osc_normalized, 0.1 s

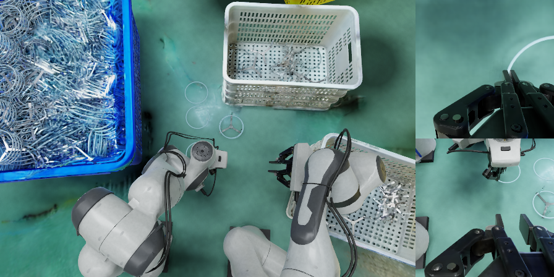R 290 -243 314, 6 64 -76, 100 -8 1, 27. L 320 0 44, 1 1 -100, 73 68 1, 4. Camera 162 -52 1317, 21 4 -98, 7 -100 -2

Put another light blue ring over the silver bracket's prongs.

[0.000, 0.000, 0.000, 0.000, 0.000, 0.000, 0.40, 0.070, -0.060, 0.044, 0.013, -0.025, -0.097, 0.99]
